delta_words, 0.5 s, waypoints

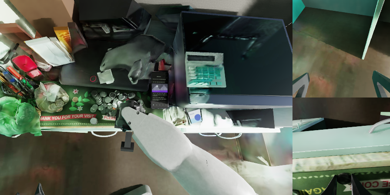R -6 576 52, 0 100 0, -100 0 9, 20. L -494 823 -261, -36 62 69, 92 14 35, 89. Base. Camera 590, 10 96 26, 100 -10 0

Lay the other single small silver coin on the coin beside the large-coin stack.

R right 2 up 9 away 4 tipnear 1 tipleft 1 close 5 L right 0 tipaway 0 close 1 B500500500
